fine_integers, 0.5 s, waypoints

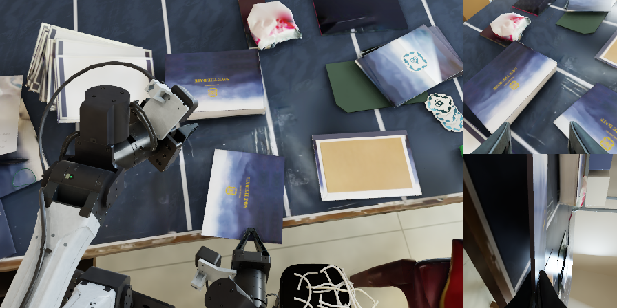R 207 34 55, 89 28 -35, 35 7 94, 3. L 309 201 237, 79 -29 -54, -41 -90 -12, 42. Camera 1 9 915, 38 13 -92, 34 -94 1
20680,3438,5542,13021,17105,12117,303,30886,20074,23737,25944,-6538,14570,4247

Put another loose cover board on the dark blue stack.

23647,4726,10307,11642,16762,13111,0,32531,20516,22618,22927,-11754,17418,4196
